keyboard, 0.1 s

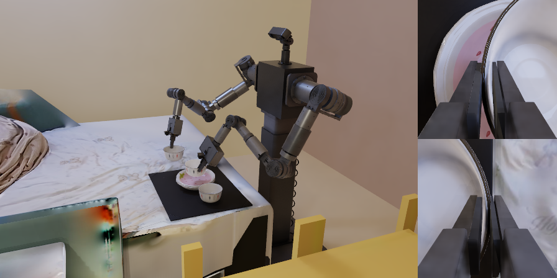R -212 754 1949, -17 95 -28, -33 21 92, 4. L -47 780 1695, -52 86 2, -33 -22 92, 5. Camera 905, 0 34 94, 100 0 0

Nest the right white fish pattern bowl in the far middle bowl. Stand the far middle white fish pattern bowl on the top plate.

R> x4 L> f4 w1 x5
